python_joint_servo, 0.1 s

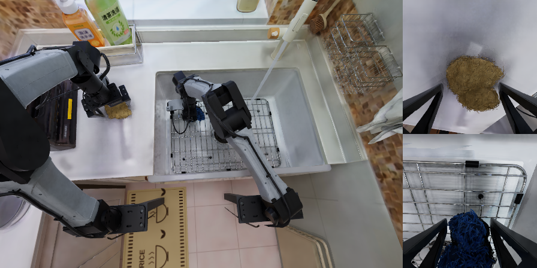R joints 29 168 128 -49 -5 -64, 438 6 -182, -3 9 -100, 100 5 -3, 76. L joints 3 118 84 -57 0 -21, 377 271 23, -1 0 -100, 42 -91 0, 98. Camera 77 -12 583, 31 -5 -95, -7 -100 3
right.servo_j([0.503, 2.934, 2.227, -0.846, -0.094, -1.121])
right.gripper.move(0.076)
left.servo_j([0.054, 2.062, 1.463, -0.987, 0.000, -0.374])
left.gripper.move(0.098)

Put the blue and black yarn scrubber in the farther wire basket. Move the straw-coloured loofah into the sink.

right.servo_j([0.505, 2.939, 2.240, -0.848, -0.092, -1.118])
right.gripper.move(0.067)
left.servo_j([0.053, 2.063, 1.460, -0.984, 0.000, -0.357])
left.gripper.move(0.089)
